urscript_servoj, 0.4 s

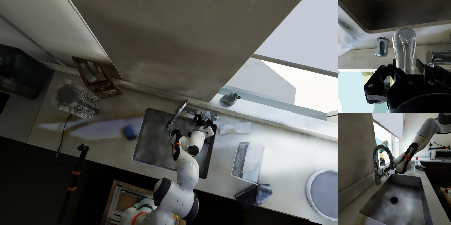R joints -29 41 12 -115 -4 207 -11, 737 -216 91, 78 -14 -61, 18 98 0, 63. Camera 449 -28 1356, 19 5 -98, 27 -96 0
servoj([-0.5130, 0.7210, 0.2149, -2.0022, -0.0645, 3.6186, -0.1841])
rq_move(74)

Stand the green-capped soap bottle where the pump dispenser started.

servoj([-0.5189, 0.7079, 0.2171, -2.0100, -0.0651, 3.6144, -0.1810])
